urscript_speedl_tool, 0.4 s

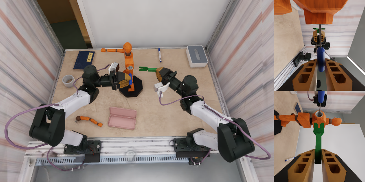R 108 661 495, -72 -3 69, 1 -100 -4, 14. L -42 655 439, 100 -1 7, -1 -100 3, 15. Camera 939, 0 87 50, 100 0 0

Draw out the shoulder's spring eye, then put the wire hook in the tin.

speedl(in_tool([0.000, 0.000, 0.000, 0.00, 0.00, 0.00]), a=5) # right
rq_move(255) # right
speedl(in_tool([-0.001, 0.000, 0.001, 0.01, -0.01, 0.01]), a=5) # left
rq_move(255) # left
